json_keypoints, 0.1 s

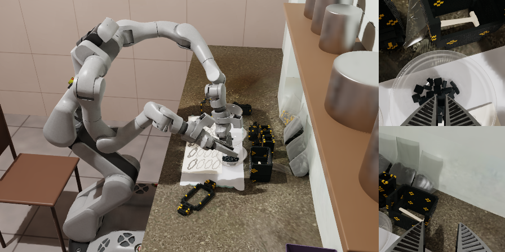R 575 -198 211, 84 13 -53, 28 -93 22, 49. L 571 -7 54, 24 -10 -97, -27 -96 3, 11. Camera 532 -1551 1262, -9 82 -56, 99 10 0
{"right": {"points": [474.6, -212.9, 274.6, 565.7, -165.8, 203.5, 584.9, -229.8, 218.8]}, "left": {"points": [541.6, 4.4, 170.2, 566.6, -22.1, 54.9, 575.0, 7.6, 54.0]}}

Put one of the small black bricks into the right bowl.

{"right": {"points": [474.7, -212.8, 274.7, 565.6, -165.0, 203.5, 585.2, -230.1, 219.0]}, "left": {"points": [540.0, -2.0, 163.3, 562.5, -37.9, 48.4, 575.7, 8.9, 46.7]}}
